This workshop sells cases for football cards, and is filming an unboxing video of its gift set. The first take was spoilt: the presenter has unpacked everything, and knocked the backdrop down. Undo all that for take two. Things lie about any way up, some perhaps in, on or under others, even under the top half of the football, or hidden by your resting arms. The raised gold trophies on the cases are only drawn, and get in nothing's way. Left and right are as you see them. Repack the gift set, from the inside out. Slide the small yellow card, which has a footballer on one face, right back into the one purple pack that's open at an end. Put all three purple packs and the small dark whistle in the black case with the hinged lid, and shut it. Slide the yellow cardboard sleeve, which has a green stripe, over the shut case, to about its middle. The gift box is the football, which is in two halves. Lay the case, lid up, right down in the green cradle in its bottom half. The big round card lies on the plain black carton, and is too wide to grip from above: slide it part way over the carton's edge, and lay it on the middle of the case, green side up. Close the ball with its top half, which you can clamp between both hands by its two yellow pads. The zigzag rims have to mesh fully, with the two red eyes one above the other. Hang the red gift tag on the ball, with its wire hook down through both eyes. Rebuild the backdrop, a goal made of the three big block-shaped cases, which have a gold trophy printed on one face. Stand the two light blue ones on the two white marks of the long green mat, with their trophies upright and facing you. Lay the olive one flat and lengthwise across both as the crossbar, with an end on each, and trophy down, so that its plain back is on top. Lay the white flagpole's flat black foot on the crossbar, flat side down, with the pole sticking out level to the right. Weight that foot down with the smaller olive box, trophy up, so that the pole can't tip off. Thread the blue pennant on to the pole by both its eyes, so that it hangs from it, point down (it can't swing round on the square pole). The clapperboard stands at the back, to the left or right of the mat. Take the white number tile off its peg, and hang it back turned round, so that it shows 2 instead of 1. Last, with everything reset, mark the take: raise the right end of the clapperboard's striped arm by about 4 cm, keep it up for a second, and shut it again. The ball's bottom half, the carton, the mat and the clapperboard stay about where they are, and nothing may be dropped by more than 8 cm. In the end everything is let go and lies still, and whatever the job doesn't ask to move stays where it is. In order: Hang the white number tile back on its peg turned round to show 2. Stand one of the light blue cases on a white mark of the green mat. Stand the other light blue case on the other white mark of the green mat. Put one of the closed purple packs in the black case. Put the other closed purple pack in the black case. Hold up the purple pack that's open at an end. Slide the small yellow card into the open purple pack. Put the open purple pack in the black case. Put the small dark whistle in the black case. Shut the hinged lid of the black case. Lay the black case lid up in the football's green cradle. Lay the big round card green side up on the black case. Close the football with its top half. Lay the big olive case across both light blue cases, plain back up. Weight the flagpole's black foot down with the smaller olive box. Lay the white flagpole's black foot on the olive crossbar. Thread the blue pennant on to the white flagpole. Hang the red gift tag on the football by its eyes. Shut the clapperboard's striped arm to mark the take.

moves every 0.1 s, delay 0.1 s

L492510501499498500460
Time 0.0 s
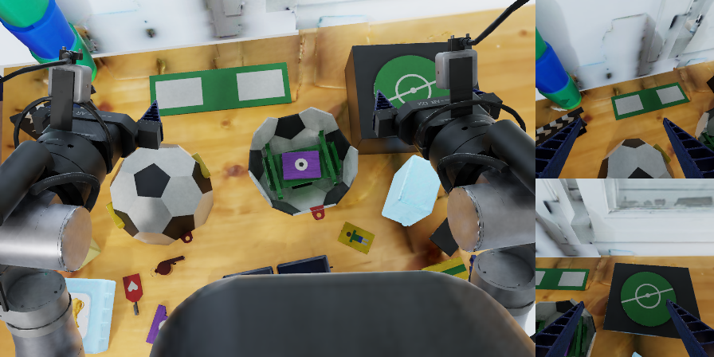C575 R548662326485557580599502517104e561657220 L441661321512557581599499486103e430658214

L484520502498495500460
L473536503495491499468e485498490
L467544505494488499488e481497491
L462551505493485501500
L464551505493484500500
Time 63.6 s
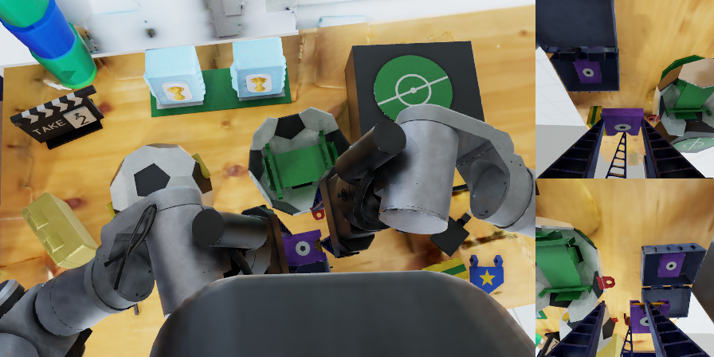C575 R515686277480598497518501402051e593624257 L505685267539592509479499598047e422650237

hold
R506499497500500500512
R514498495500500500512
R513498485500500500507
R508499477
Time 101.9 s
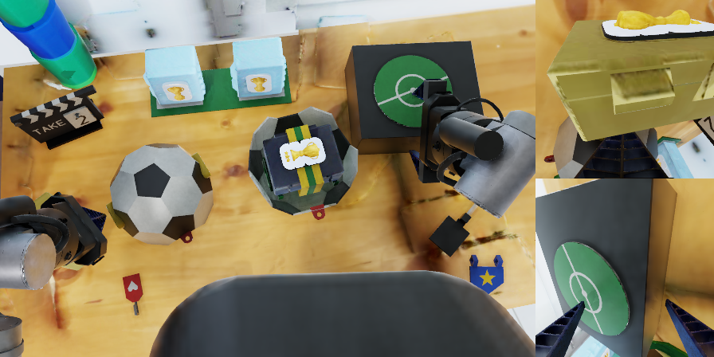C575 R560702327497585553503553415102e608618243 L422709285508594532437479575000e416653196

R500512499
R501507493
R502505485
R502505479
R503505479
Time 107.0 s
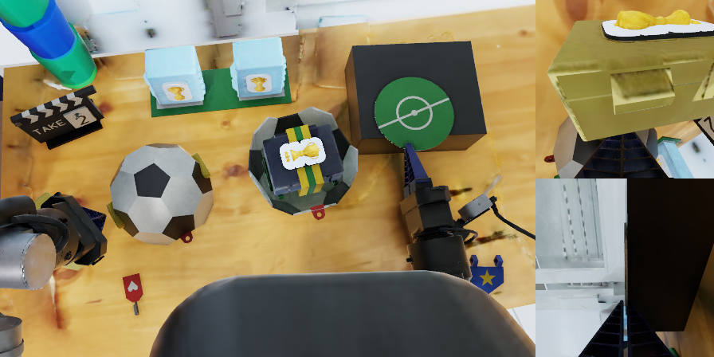C575 R556696315491500600501600500003e569653194 L422709285508594532437479575000e416653196

hold
hold
hold
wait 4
R499488500
R499475500
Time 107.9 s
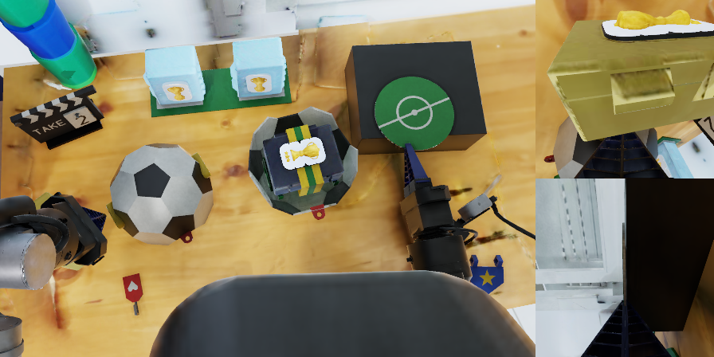C575 R556696315491501600501600499003e573651194 L422709285508594532437479575000e416653196

R488469495501489500498
R478471489501478500498
R466480483501470499498
R457486480501467500498
R450487477500467499498
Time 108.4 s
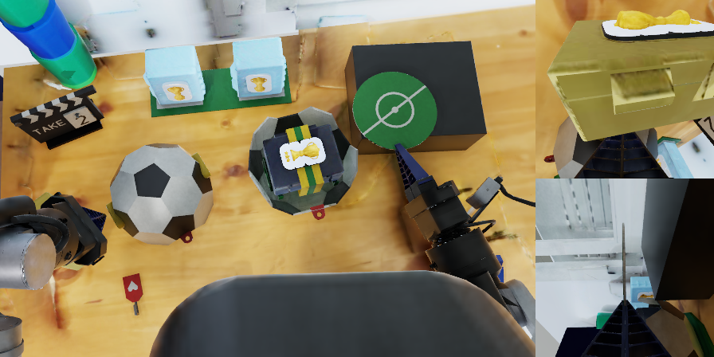C575 R543683309454500589499600500003e591643197 L422709285508594532437479575000e416653196

R446486474499467498498
R451486477499468498498
R460488482499469497498
R473500488499475497498
R482509492500481498498
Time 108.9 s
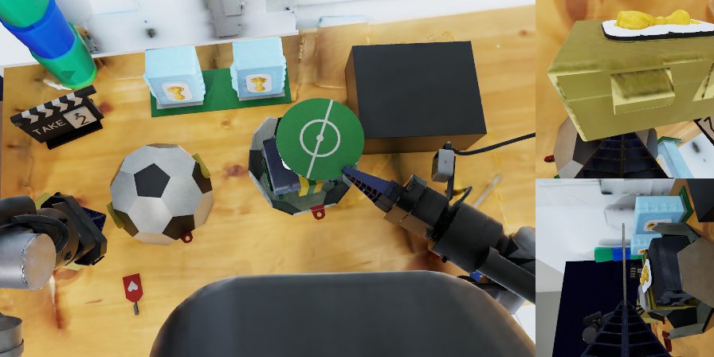C575 R521678298415504552503600497003e605633216 L422709285508594532437479575000e416653196

R492515496500491499498
R497514501e493505512
R499510500e497503506
R499503501
R499499501
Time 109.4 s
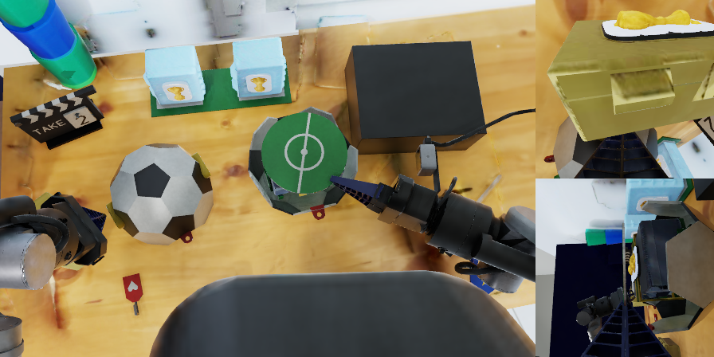C575 R519684297411506545505600497003e603634225 L422709285508594532437479575000e416653196

R498498501
R498499501
hold
R499499501
R499499501
R499499501
R499499501
R499498501
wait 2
R499503501
R499507501
R500509500
R500509500
R500505500500499500516
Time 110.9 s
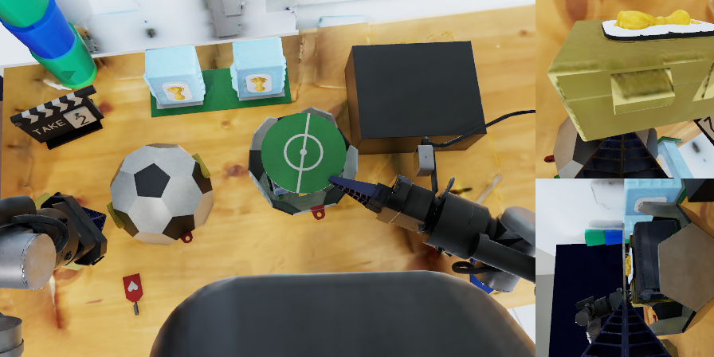C575 R519687297411505546504600498003e602635226 L422709285508594532437479575000e416653196

R499502500500499500516
R500500500500499499512
hold
hold
hold
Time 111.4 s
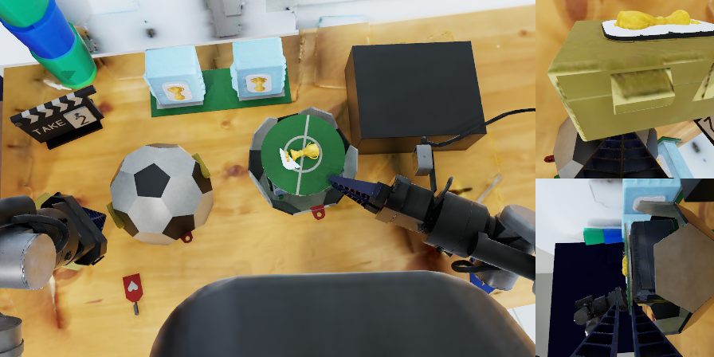C575 R519687297411505544505600498017e602635226 L422709285508594532437479575000e416653196

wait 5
R505501498
R511502495
R518497492
R522491490
R503481496507495495500
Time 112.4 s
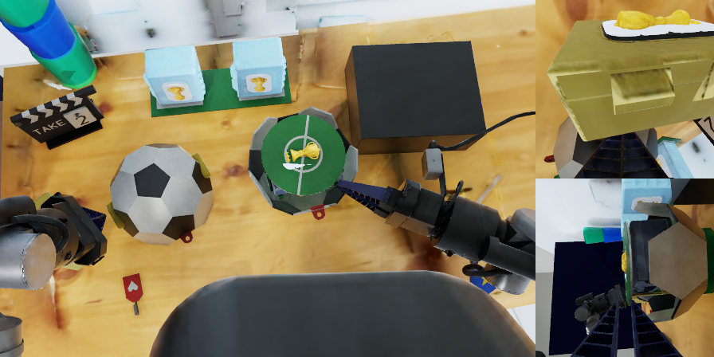C575 R525685294410506544506600498017e604633227 L422709285508594532437479575000e416653196

R483476503513488491500
R466476511518483488500
R460485514520481485500
R457490514521480485500
R458492515520480484500
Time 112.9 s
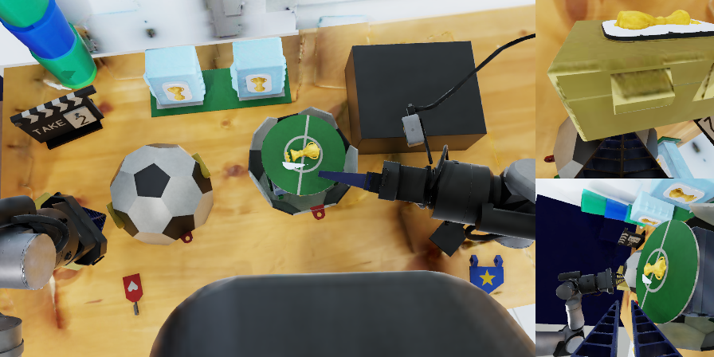C575 R510678299404519520525591532017e604625240 L422709285508594532437479575000e416653196

R457496515520480485500
R457498514521479485500
R461506513520480485500
R463509514520480485500
R464516512520480484500
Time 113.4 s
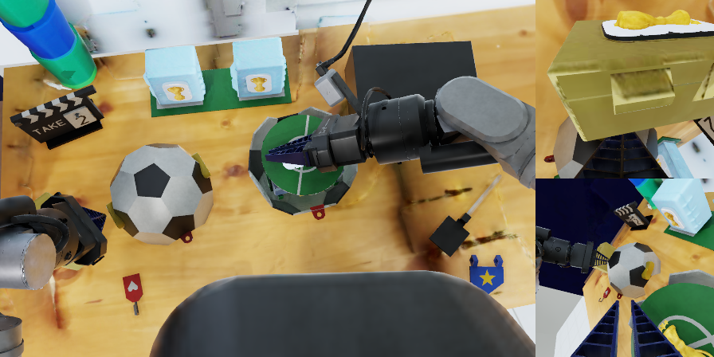C575 R490680305410543497528564571017e589618262 L422709285508594532437479575000e416653196

R464519512520480484500
R468524510519480483500
R471527509519479483500
R479524507519479484500
R485519505518479485500
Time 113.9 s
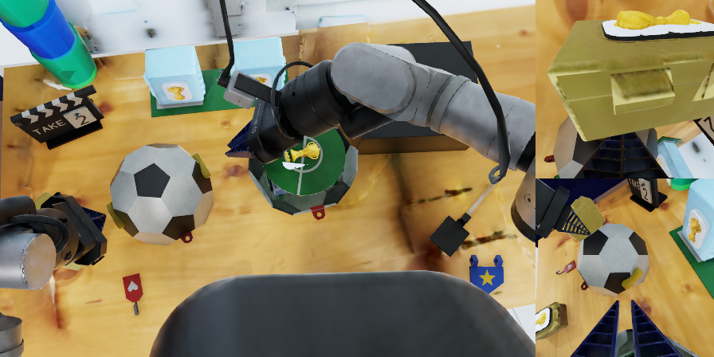C575 R475692310430571487510528596017e566612277 L422709285508594532437479575000e416653196

R491515504518478485500
R491512502518477485500
R493511501519477485500
R493511501518477485500
R493512500517478486500
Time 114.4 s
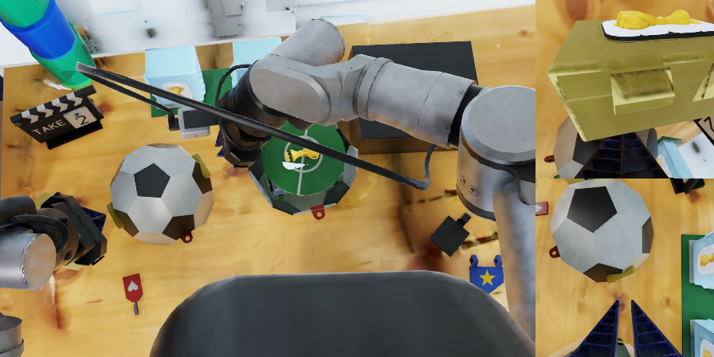C575 R472699312458590492474497596017e547606281 L422709285508594532437479575000e416653196

R494513500517479487500
R495517499513483489500
R493520497509487492500e473503494
R495519498505494496500
R497516499
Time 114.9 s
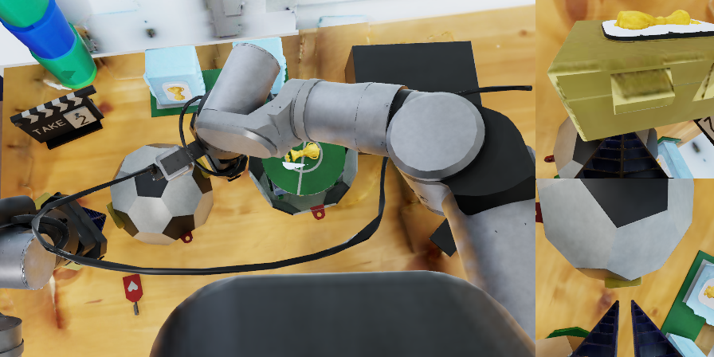C575 R469707312474596502448484584017e535605279 L422709285508594532437479575000e416653196

R499510499
R500505498
R500502499
R499502499
R499501498
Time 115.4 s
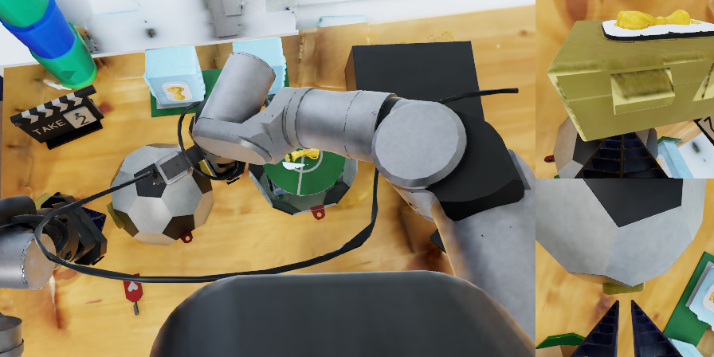C575 R468709312474597503449484584017e533607278 L422709285508594532437479575000e416653196

R499501498
R500501498
R500501498
R500501498
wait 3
R497502497499499500500 L504500501
R492502493 L509499503
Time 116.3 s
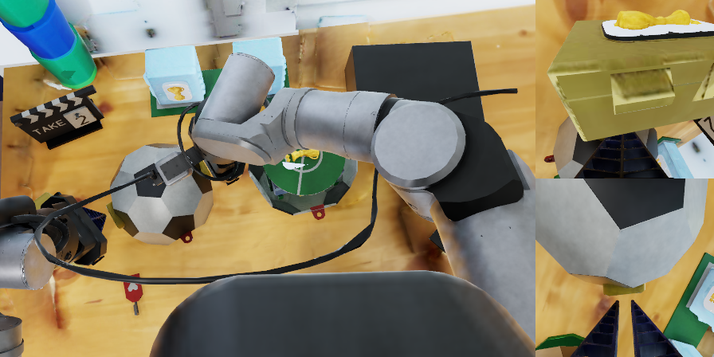C575 R468709312474597502448484584017e532607278 L422709285508594532437479575000e416653197

R487502490 L516499508
R485501489 L519498512
R489499494 L514499509
R489499492 L513498507e498500503
R488499490 L512498505502501498500e497499501
